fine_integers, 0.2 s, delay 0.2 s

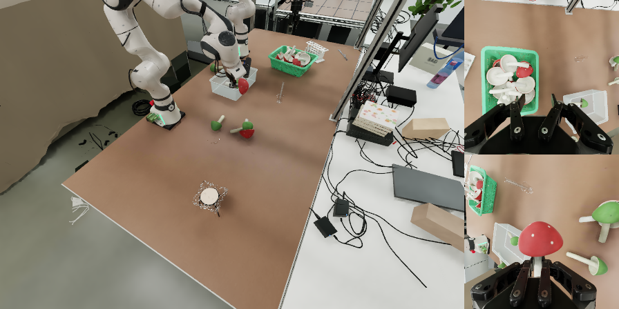R 371 -281 239, -14 43 -89, 27 -85 -45, 19. L 480 400 318, 10 -28 -96, -17 -95 26, 65. Camera 851 -1144 874, -31 51 -80, 87 48 -2
37086,-28121,23903,-26434,-4105,1050,1945,48043,40014,31830,28560,-2293,1802,6510

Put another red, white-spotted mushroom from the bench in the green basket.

35574,-23111,25213,-26666,-2020,3832,0,44548,36124,32872,28528,-2991,3031,6467
